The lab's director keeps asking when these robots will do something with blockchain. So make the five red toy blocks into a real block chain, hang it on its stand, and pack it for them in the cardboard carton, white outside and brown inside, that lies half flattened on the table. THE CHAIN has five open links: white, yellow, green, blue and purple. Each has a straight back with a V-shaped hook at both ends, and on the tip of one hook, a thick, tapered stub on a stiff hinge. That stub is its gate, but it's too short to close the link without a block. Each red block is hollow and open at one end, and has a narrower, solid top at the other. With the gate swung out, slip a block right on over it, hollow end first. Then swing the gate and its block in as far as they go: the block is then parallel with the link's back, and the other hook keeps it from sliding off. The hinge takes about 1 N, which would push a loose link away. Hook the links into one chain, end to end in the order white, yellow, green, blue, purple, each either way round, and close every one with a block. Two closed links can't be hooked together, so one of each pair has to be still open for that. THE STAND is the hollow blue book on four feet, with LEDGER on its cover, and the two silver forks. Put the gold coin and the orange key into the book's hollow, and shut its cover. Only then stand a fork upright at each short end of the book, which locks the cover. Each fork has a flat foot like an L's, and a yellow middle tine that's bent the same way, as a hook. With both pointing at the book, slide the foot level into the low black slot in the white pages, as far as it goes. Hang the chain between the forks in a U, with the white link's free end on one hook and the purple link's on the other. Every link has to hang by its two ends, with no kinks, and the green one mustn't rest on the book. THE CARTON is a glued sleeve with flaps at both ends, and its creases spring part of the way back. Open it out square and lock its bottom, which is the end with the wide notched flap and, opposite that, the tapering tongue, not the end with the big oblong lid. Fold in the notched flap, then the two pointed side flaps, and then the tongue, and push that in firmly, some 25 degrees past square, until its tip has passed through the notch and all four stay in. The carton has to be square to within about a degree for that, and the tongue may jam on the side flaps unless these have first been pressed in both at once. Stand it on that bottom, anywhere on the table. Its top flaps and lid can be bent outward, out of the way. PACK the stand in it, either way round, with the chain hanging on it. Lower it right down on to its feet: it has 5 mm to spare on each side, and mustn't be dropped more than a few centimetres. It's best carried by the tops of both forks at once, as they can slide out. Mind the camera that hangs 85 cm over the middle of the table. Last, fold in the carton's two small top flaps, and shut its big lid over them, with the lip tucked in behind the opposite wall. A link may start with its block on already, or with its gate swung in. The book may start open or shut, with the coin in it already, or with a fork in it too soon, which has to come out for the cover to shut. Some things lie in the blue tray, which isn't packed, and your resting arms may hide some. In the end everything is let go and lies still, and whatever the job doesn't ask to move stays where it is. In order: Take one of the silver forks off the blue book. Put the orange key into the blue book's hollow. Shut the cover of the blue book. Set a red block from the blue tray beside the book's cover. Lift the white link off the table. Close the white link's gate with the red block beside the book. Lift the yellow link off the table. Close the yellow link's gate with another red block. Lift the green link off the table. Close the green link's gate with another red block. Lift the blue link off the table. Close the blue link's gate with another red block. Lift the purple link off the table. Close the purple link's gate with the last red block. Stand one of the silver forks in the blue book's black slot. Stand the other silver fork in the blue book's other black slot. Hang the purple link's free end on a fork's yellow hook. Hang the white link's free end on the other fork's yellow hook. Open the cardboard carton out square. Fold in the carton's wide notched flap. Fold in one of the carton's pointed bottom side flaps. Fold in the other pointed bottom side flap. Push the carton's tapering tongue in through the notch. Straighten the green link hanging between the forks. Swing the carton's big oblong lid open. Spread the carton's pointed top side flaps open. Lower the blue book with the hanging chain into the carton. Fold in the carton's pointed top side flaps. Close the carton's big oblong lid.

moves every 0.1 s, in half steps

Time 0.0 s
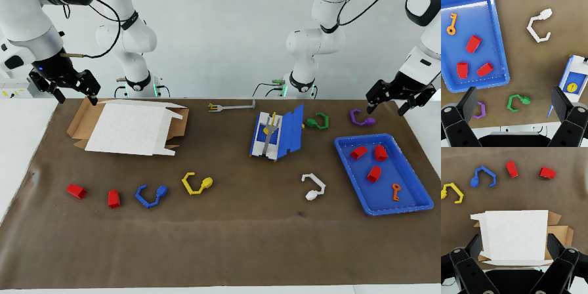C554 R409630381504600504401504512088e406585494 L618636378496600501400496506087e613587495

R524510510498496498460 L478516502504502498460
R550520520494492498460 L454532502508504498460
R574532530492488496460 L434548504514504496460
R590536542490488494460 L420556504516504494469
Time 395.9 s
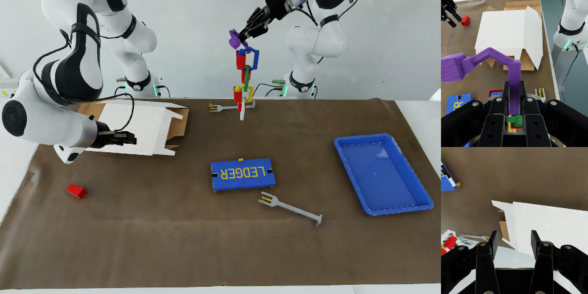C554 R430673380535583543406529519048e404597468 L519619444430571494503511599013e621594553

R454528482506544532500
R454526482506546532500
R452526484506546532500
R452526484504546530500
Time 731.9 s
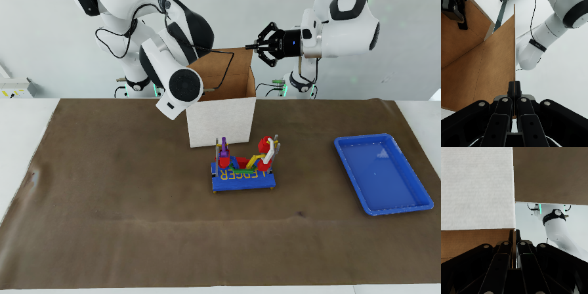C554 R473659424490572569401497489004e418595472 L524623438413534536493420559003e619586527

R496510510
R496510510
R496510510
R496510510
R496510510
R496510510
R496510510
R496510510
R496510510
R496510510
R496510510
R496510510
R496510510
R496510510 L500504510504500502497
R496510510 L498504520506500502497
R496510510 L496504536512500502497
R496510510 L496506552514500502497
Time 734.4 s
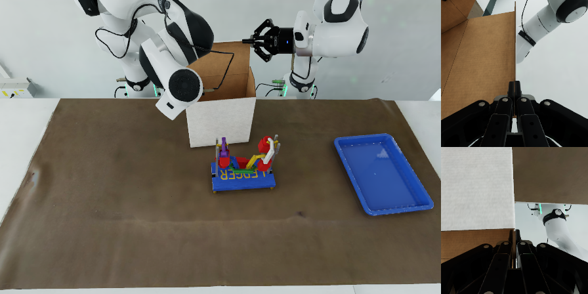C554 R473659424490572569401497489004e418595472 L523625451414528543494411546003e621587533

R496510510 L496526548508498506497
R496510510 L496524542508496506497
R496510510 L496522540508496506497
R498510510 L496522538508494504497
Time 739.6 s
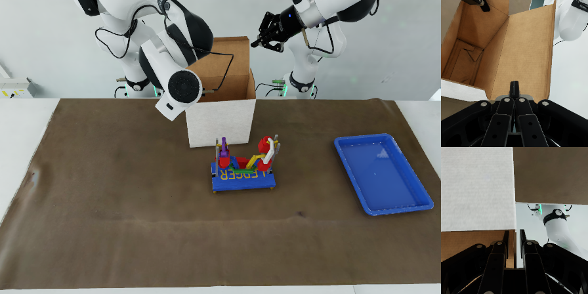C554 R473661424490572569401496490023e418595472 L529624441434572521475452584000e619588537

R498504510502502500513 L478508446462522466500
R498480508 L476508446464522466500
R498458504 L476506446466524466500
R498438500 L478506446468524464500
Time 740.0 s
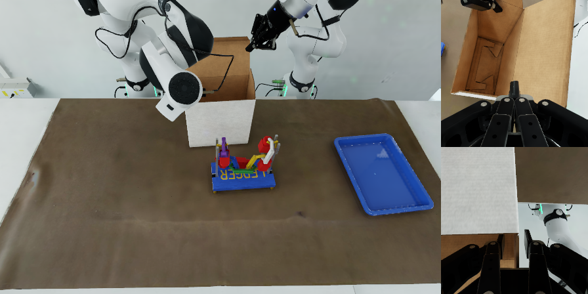C554 R473660424491571570401497490030e418595472 L525625437449585511477474594000e616587534

R496422498498500500500 L478506444468526462500
R496416496 L478510444470524464500
R498416498 L478514446474524466500
R500436500 L486512454484518476500
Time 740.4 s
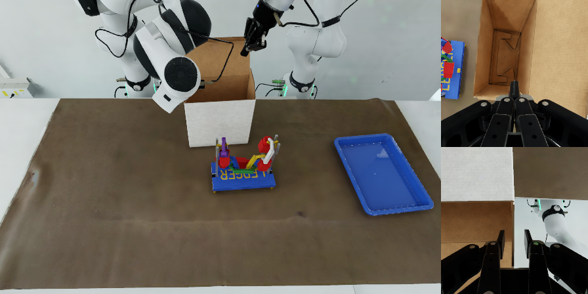C554 R473651423491572569401497490030e418595472 L521627433465594501484493598000e612586529

R502456502 L494522460490514480500
R502474504 L502530464492510484500
R502482506 L504534466494510486500
R502484506 L506528472496508490500
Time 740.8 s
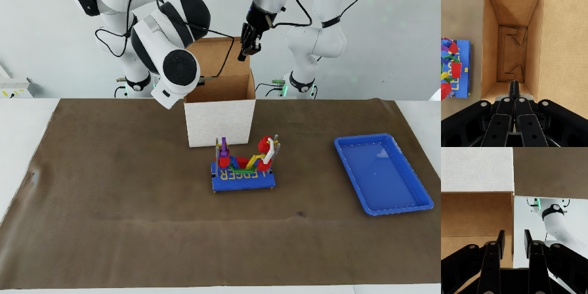C554 R473649423491573568401497490030e418595472 L520630431471596498487498599000e610585527

R502484506 L508528476498506492500
R502484504 L512528478498504494500
R502486502 L514530480498504494500
R502490500 L514532480500504494500
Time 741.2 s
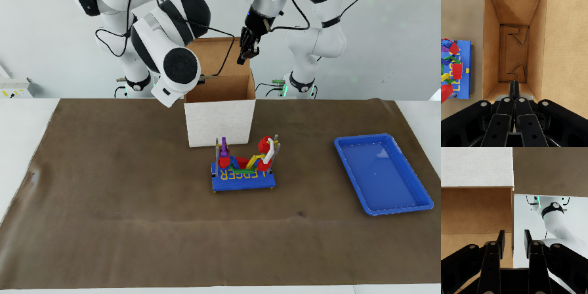C554 R473647424490572568401496490030e418595472 L519632430471596497488499599000e610585527

R502494500 L514532482500504492500
R502496500 L514530484500504494500
R502496500 L514524484500504494500
R502496500 L512518484500504494500
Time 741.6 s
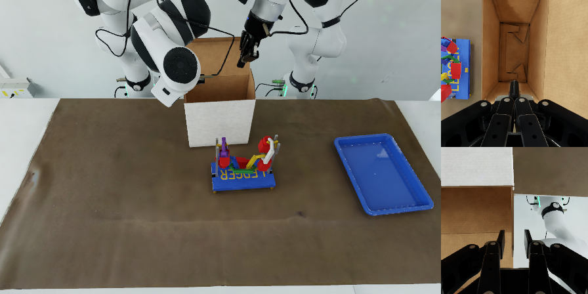C554 R473647424490572568401496490030e418595472 L519635429472596498489499599000e610585527

R502496500 L512514484500504494500
R502496498 L512512484498502494500
L512512484
L512512484
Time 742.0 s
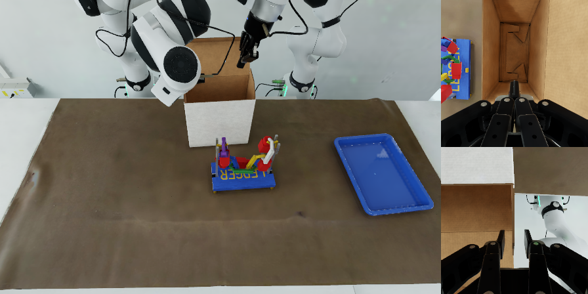C554 R473647424490572569401496490030e418596472 L519635429472596497489500599000e610585527

L514510486
L514510486
L512508488
L510508488
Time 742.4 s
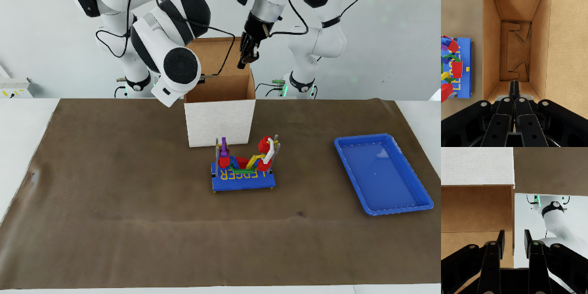C554 R473647424491572569401497490030e418596471 L520635429473596497489501599000e610585527

L510508488
L508506490
L506506490
L506504490
L506504490
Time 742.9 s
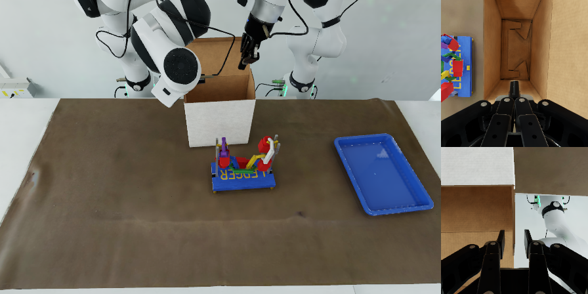C554 R473647424491572569401497490030e418596471 L520636429474597496489501599000e610585527

L504504492
L504502492
L504502492
R496500500 L508516490502502500500
R496500500 L510532490
R490500500 L518548488502504500500
R486500500 L522558488
R478500498 L534554492
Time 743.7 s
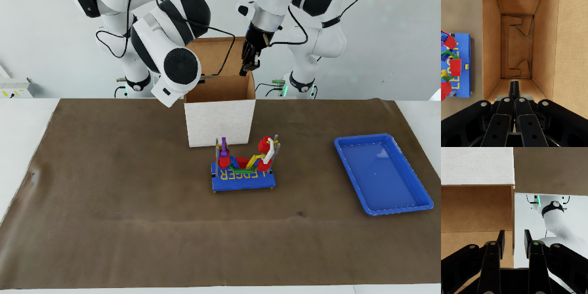C554 R473647424490572569401496490030e418596471 L522643427475597497490501600000e610585526

R470500496 L542544496502504500500
R456502494 L552528502
R444502494 L560514506
R434502494 L564502510
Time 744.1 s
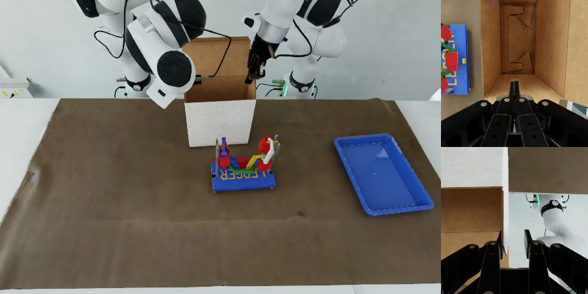C554 R470646423491571570400497491030e417596471 L528649426476597499492499600000e611585527

R428502498 L566496514
R438502502496494500500 L560492518
R450504506496494502500 L556492520
R460488510494494502500 L542494518
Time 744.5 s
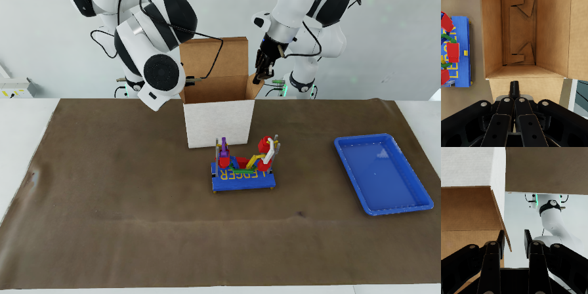C554 R466646421493570571400498492030e416596471 L534648426476597498492500600000e613586530

R466474512494494504500 L532494518
R470446510494494502500 L520482516
R476426506494494502500 L514470516
R482432502494496502500 L512468514
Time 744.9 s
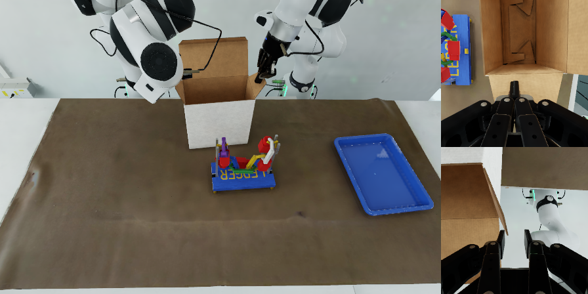C554 R464639423491570571401498490030e416595472 L535648426475597497492501600000e614586531

R490440498494498502500 L506440514
R496450498 L500414512
R498468496 L500418510
R500484494 L502432508
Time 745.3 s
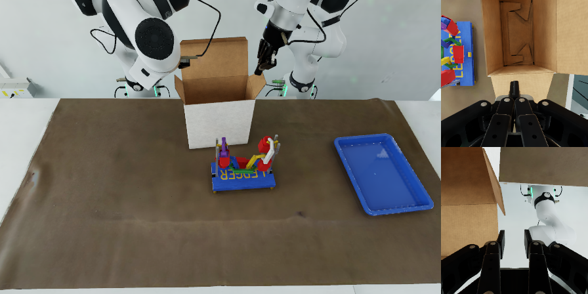C554 R463631424491571569401497490030e416596471 L534639427474597496494502600000e614586532

R500498494 L506454506504496500500
R500504494 L508466504506494500500
R500504494 L508470502506494498500
R500502496 L508476502506494498500
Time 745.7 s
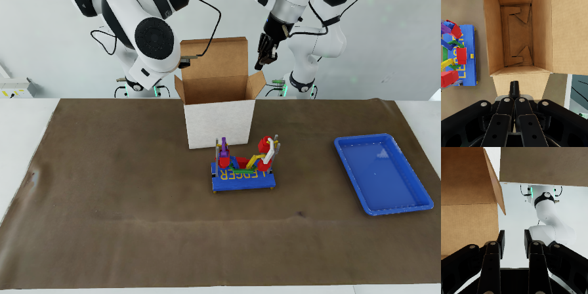C554 R463631423491571570401497490030e417596471 L534635427474596496494503600000e614586532

L506480502506494498500
L508486502506494498500
L508490502506494498500
L508490502506494498500
L508490502506494498500
R498502496 L508490502506494498500
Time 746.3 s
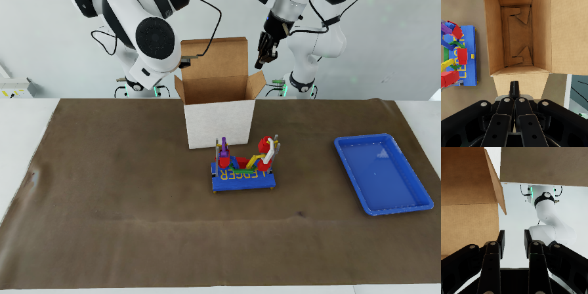C554 R463631423491571569401497490030e417596471 L534634428474596496494503600000e614586532

R498502496 L508490502506494498500
R496502498 L506490500506496498500
R496502498 L504494498
R496502498 L500498496
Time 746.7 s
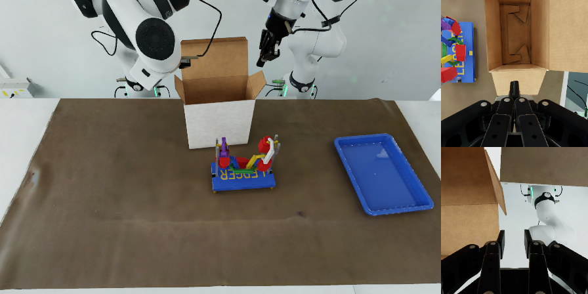C554 R464631423491571570401497490030e417596470 L535633428475597497492501600000e613586532

L498500496
L496502496
L496502496
L496502498
L496502498
L496500498
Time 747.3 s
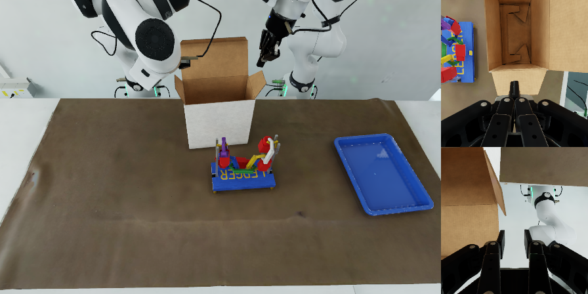C554 R463631423491571570401497490030e417596470 L535633428475597498492500600000e613586531

L496500498
L496500498
L496502498
L496502498
R506502488494506504530 L506506472502500500540
R514504476490514508530 L516508446500500500540
R522508462484522510529 L526512422500500500540
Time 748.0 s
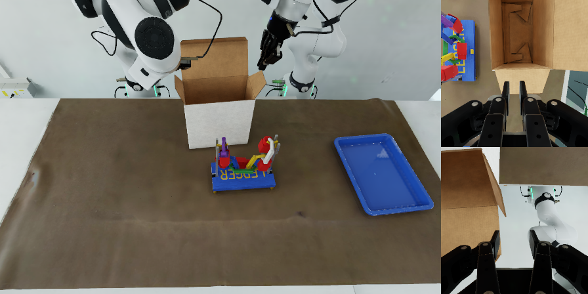C554 R464631422491573568400494494051e417597470 L537633425475597498490500600021e613586529

R530510454482526512516 L530516406500502500540
R530512452482526512500 L526516404500506500531
R530512452482528512500 L524516400498508500519
R530512450482528512500 L524514398496508500506
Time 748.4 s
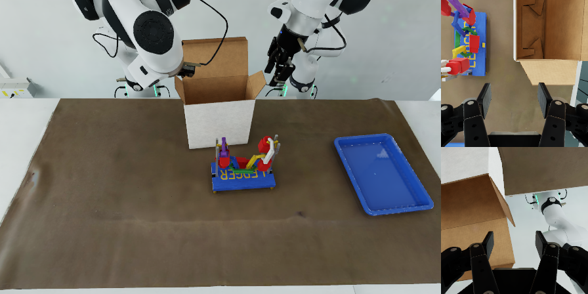C554 R468632416495578563401488507060e418598469 L542636413475597499489498599059e611585521

R530512448482530512500 L526512396496508500500
R524508460486522508500 L516508422496508500500
R524508460486522508500 L516508420496508500500
R526508456486524508500 L518510418496508500500
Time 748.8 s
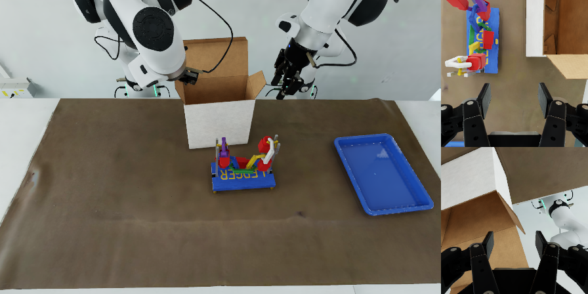C554 R471633411498582558403484520060e419599467 L546637401476597499489498599059e609585512

R530510450484528510500 L526510408496508500500
R524508460488522508500 L520508426496508500500
R526508458486524506500 L520512422496508500500
R528508454486528508500 L520516418496508500500
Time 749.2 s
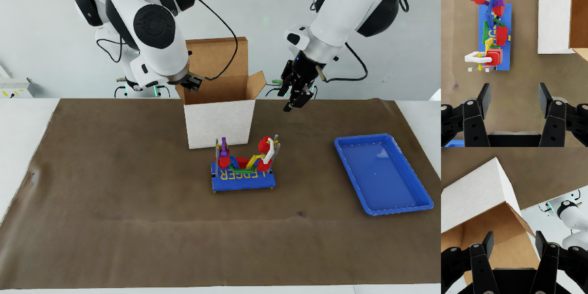C554 R474635405501585553407481532060e421600466 L550639391476597499490498599059e607585503

R530508450484532508500 L522518414496508500500
R534510442482538510500 L520534412496508500500
R540512434480542510500 L514548412496508500500
R530508448484532506500 L506540434496508500500
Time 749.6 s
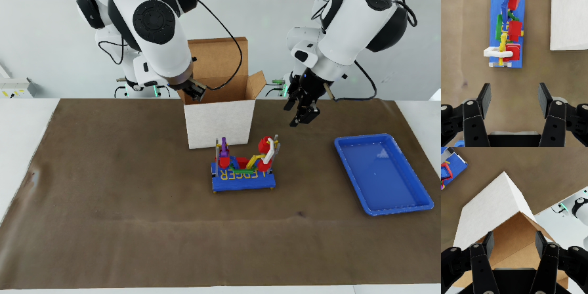C554 R479636398505589545416480550060e422602464 L553644380476597500490498599059e606587495

R532508444484534506500 L496548450496508500500
R536510438482540506500 L490554464494508500500
R542510430480548508500 L492538474494506500500
R544512426480550506500 L494526484494506500500
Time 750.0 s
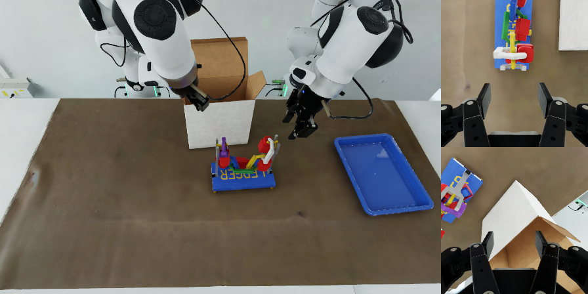C554 R484638390510593536428482567060e423603463 L553651375476597501490497599059e605589490

R544512426480552506500 L494512492494506500500
R544512424480552504500 L496504496492506500500
R542512426482552504500 L496502496492506500500
R540514428482554502500 L496504496492508500500
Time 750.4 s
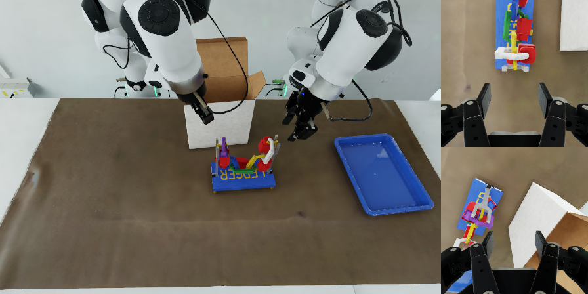C554 R491640380516596524449487585060e425604463 L553652374476597500490497599059e604589489

R538522434482554500500 L496504498494508500500
R534528444484552500500 L496504498494506500500
R518526466488538500500 L496504498494506500500
R508530484492534500500 L496504498494506500500
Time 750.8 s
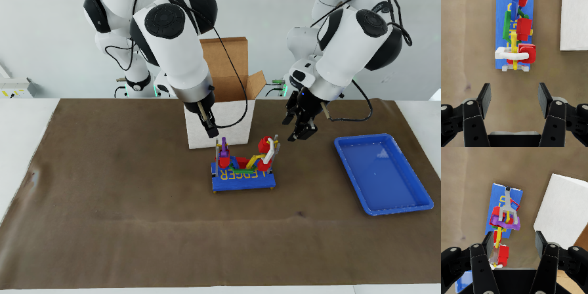C554 R497644371521597513469494595060e426604463 L553652374476597500490497600059e604589489

R500528496492530500500 L496504498494506500500
R496526504492530500500 L496504498494506500500
R492522512492526500500 L496504498494506500500
R490518518494522500500 L496504500494506500500
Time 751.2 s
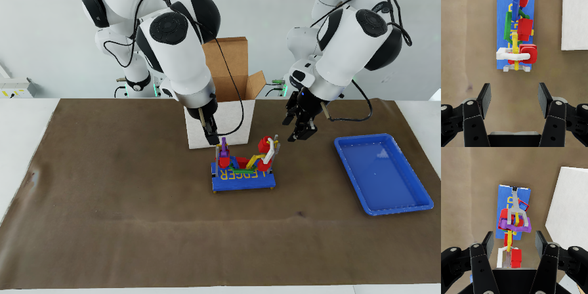C554 R499648369522597507481497598060e425602466 L552652374476597499492499600059e604589489

R490516518494520498500 L496504502496504500500
R490516518496520498500 L498502504
R490516516496520496500 L500500504
R492516516496518496500 L502500504
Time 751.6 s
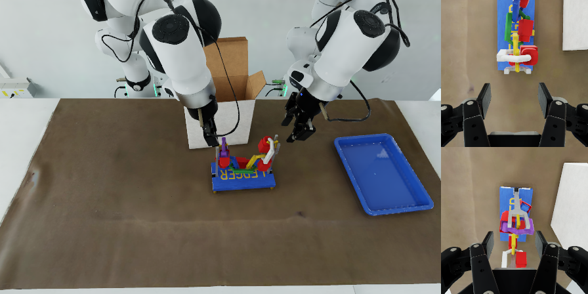C554 R499651369522597503488499599060e424599469 L552652374476597499493499600059e604589489

R492510516498514496500 L502500504
R490504518498512496500 L502500504
R490498518500508496500 L502500504
R490496516500508496500 L502500504
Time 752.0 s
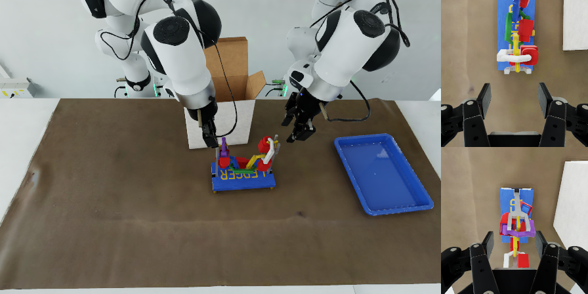C554 R499652369522597502491500600060e424598471 L552652374476597499493500600059e604589489

R492494516500506496500 L502500506
R494496514500506496500 L502498506
R494496514500506496500 L502498506
R494496514500506496500 L502496506
R494496514500506496500 L502496506
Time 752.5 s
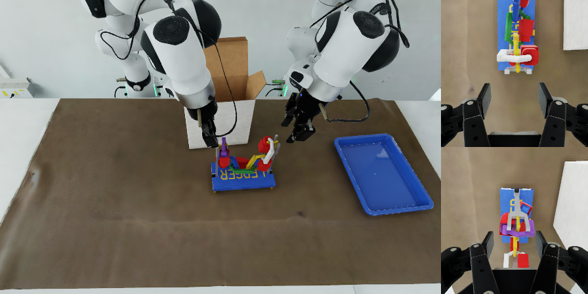C554 R499652369522597502491500600060e424597471 L552652373476597499493500600059e604589489

R494496514500506496500 L502496506
R494498516500506496500 L502496506
R494502514 L502496506
R494506512 L502496506
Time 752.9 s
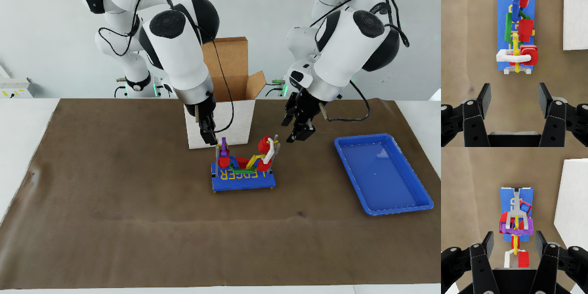C554 R498650370524597500493502600060e423596473 L552652374476597499493500600059e604589489

R498510508 L502498504
R500512504
R500512502
R500510502
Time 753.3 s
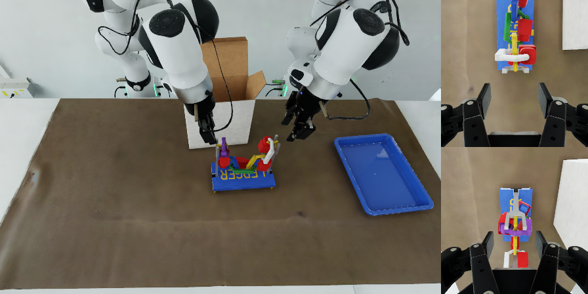C554 R498651371523597500494502600060e423595474 L552652374476597498493500600059e605588490

R500510502
R502508502
R502508502
R500506502
R500506502
R500506502
R500506502
R500506502
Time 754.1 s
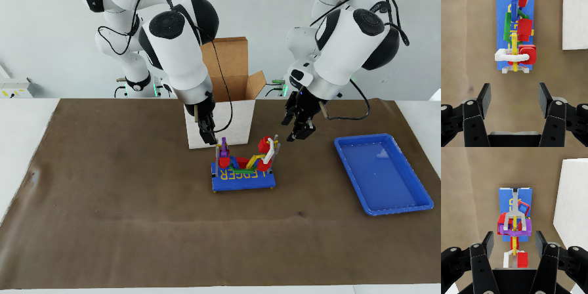C554 R498651371524597501494501600060e423595474 L552652374476597498493500600059e605588490

R500504500
hold
hold
hold
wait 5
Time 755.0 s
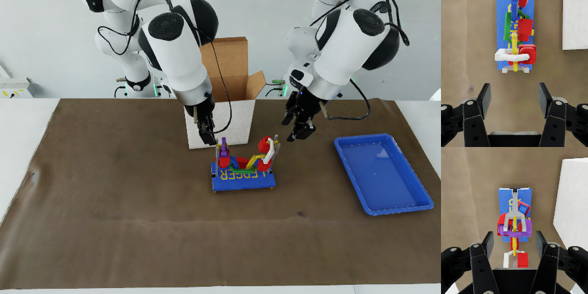C554 R498652371524597501494501600060e423595474 L552652374476597498493500600059e604588490

hold
R506518500 L494516498
R510534500 L488534496
R514548500 L486548496
R516552500 L484554498
R514540500 L488546498
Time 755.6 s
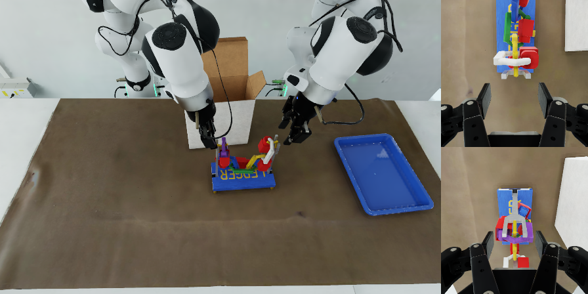C554 R499658371524597501495500600060e423595474 L550657374477597498493500600059e604589490

R514534500 L490538498
R514528498 L492532496
R514526498 L492528496
R514520498 L492524498
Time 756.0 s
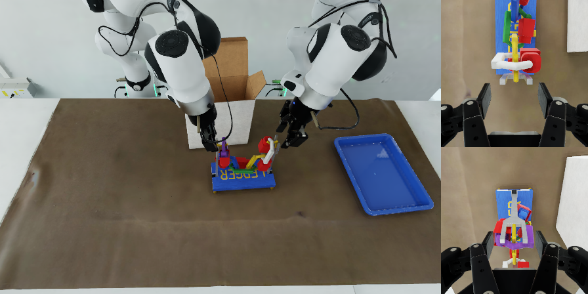C554 R500661371524597501495500600060e423595474 L550661374477597498493500600059e604589489

R514520496 L492524498
R514520496 L492524498
R514524496 L492526496
R516524496 L492526496
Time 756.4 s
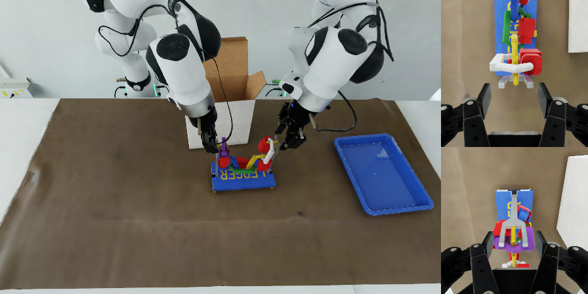C554 R500663371524597501495500600060e423595474 L549663374477597498493500600059e604589489

R516518496 L492522496
R514514496 L494516498
R514510494 L494512498
R514508494 L496508498
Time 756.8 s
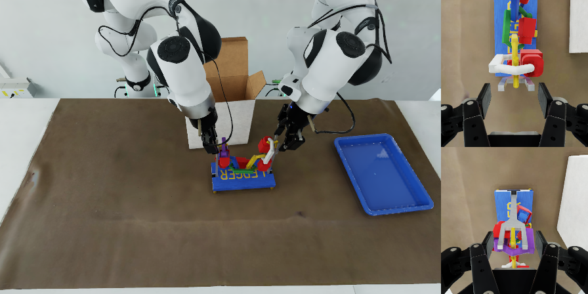C554 R500664372524597501495500600060e423595474 L549664374477597498493500600059e603589489

R514508494 L496508498
R514508494 L496508498
R514508494 L496508498
R512506494 L496508498
R510504494 L496508498
R504502494 L496506498
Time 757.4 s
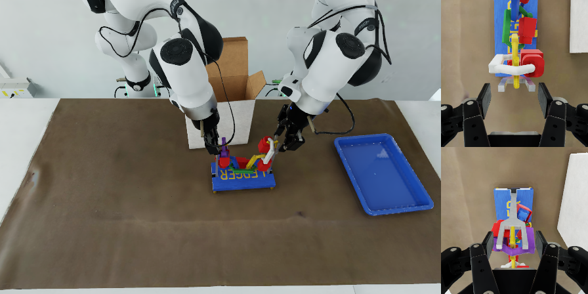C554 R501666372524597501494500600060e423596474 L549665374477597498493500600059e603589489

R502498492 L496504498
R502496492 L496502500
R502496492
R502496492
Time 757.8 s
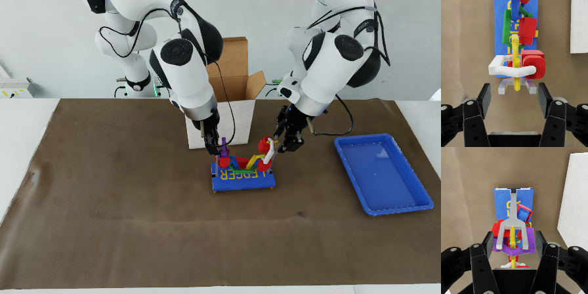C554 R502666372524597501494500600060e423596474 L548666374477597498493500600059e603589488

R502496492
R502496492
R502496492
R500498494
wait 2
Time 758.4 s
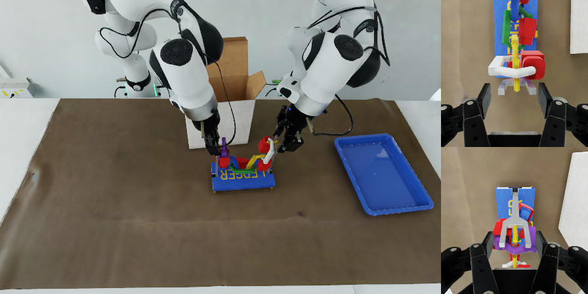C554 R502665371525597501494501600060e423596473 L548666374477597498493500600059e603589488

hold
hold
L498496502
R496498502 L498494504
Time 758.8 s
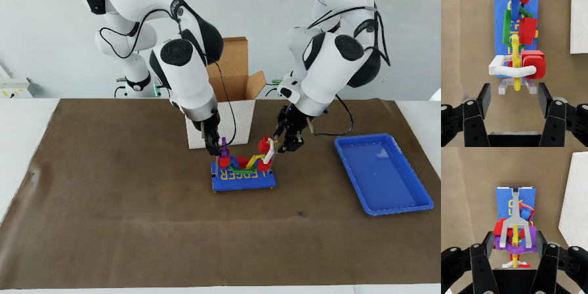C554 R502665371525597501494501600060e423596473 L548666374477597498493500600059e603589488

R496498502502500502460 L498494504500502502460
R496498502502500502460 L498494504500502502460
R496500502502500502460 L500494502500502500460
R496500502502500500460 L500494502500500500460
